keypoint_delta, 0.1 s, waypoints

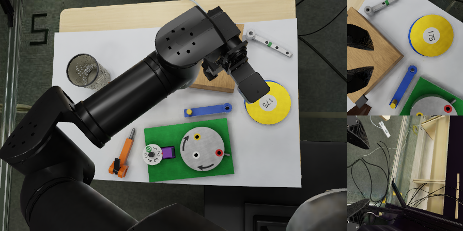R 560 670 323, -20 57 80, 97 0 24, 92. L 2 736 196, 0 100 0, -83 0 -56, 30. Camera 865, -17 98 10, 99 17 0

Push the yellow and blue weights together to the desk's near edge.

L544521501492501506510501493
